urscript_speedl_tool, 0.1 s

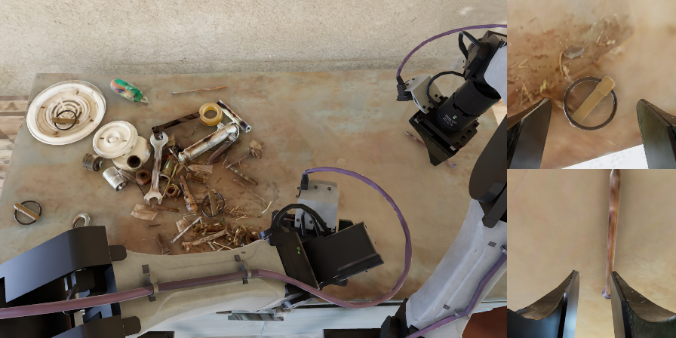R 372 669 357, -12 99 3, 73 7 68, 26. L 100 662 152, 22 83 51, 97 -14 -19, 74. Camera 692, 0 90 44, 100 0 0

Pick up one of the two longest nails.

speedl(in_tool([-0.015, -0.004, 0.022, 0.00, 0.00, 0.00]), a=5) # right
rq_move(179) # right
speedl(in_tool([-0.008, -0.007, 0.009, 0.05, -0.01, 0.00]), a=5) # left
rq_move(40) # left
